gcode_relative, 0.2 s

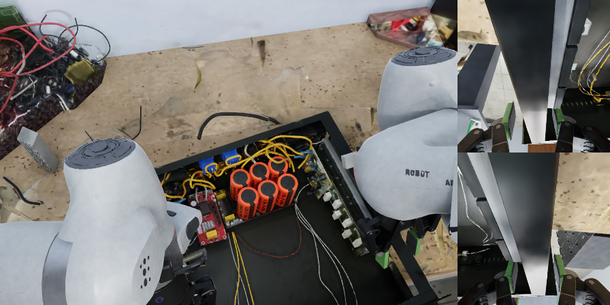R 342 -274 95, -42 -7 -90, 17 -99 0, 51. L 282 89 102, -42 -7 -91, 17 -99 0, 52. Camera 204 30 771, 48 -9 -87, -19 -98 0

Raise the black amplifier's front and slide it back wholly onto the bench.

T1 G91 G1 X0.0 Y0.0 Z0.0 A0.0 B0.0 C0.0 S52.2
T2 G91 G1 X0.0 Y0.0 Z0.0 A0.0 B0.0 C0.0 S52.2
